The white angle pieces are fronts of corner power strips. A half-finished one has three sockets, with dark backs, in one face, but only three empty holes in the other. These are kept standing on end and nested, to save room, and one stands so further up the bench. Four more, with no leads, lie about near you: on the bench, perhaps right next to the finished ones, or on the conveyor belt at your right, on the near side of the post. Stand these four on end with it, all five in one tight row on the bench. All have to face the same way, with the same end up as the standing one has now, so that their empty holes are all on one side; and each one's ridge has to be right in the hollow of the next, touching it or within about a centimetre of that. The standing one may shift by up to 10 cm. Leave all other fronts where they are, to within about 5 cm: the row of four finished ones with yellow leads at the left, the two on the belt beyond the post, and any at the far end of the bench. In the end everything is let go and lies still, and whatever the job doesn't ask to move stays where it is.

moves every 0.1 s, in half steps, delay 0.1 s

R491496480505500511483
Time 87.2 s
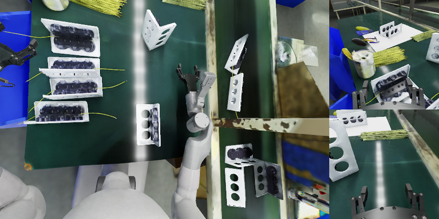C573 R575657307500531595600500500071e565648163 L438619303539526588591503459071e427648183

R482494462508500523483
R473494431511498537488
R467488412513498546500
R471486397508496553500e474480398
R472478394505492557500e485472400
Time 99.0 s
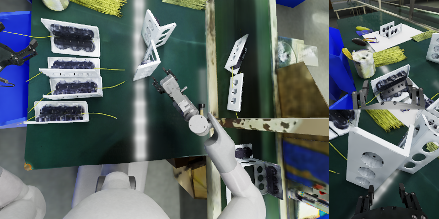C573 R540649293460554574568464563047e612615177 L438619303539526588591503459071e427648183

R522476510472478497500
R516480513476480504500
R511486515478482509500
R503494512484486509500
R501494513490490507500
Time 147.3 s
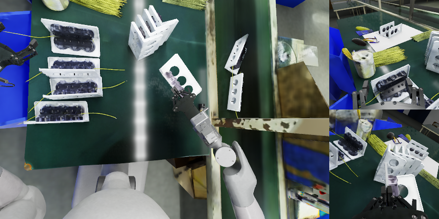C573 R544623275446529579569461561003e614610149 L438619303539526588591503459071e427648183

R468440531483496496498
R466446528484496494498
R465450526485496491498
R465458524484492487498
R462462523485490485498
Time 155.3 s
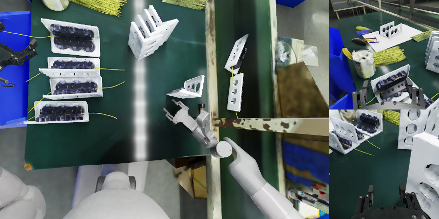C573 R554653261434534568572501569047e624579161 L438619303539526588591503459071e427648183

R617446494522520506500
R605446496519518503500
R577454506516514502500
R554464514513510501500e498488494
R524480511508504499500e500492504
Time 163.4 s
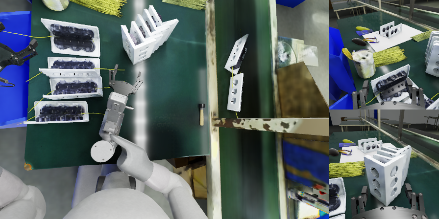C573 R508632289526510596597495475070e554648180 L438619303539526588591503459071e427648183

hold
hold
hold
hold
hold
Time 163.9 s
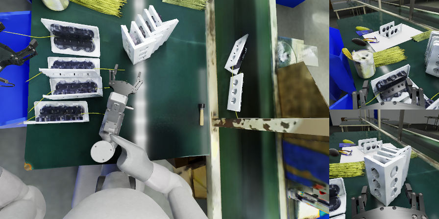C573 R508632289526510596597495475070e554648180 L438619303539526588591503459071e427648183

hold
hold
hold
hold
hold
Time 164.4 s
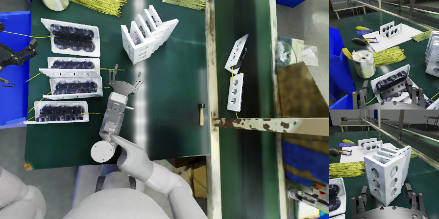C573 R508632289526510596597495475070e554648180 L438619303539526588591503459071e427648183

done
